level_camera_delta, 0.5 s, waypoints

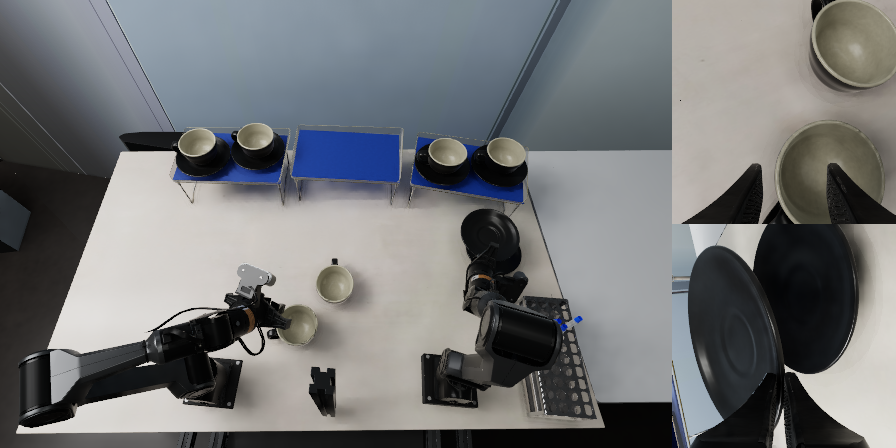R 384 892 412, 36 56 74, -25 83 -50, 5. L -146 837 270, 38 83 41, 88 -19 -43, 33. Camera 986, 0 86 50, 100 0 0

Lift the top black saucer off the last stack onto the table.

R329504497489430500495 L500534500492500518501
